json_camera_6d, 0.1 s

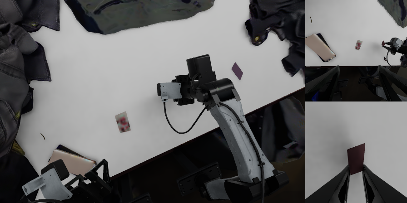R 77 -45 665, -43 -6 90, -9 -99 -11, 31. L -159 182 442, 5 -41 91, 79 -54 -28, 89. Camera 701, 19 6 -98
{"right": {"position": [0.077, -0.045, 0.665], "rotation": [-0.900, 0.130, -0.417, -0.092, -0.990, -0.111], "gripper": 0.031}, "left": {"position": [-0.159, 0.182, 0.442], "rotation": [-0.612, -0.734, -0.296, 0.790, -0.544, -0.284], "gripper": 0.089}}

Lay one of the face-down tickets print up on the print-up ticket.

{"right": {"position": [0.055, -0.034, 0.625], "rotation": [-0.746, 0.297, -0.595, -0.164, -0.949, -0.268], "gripper": 0.027}, "left": {"position": [-0.138, 0.162, 0.456], "rotation": [-0.714, -0.692, -0.110, 0.651, -0.598, -0.467], "gripper": 0.085}}
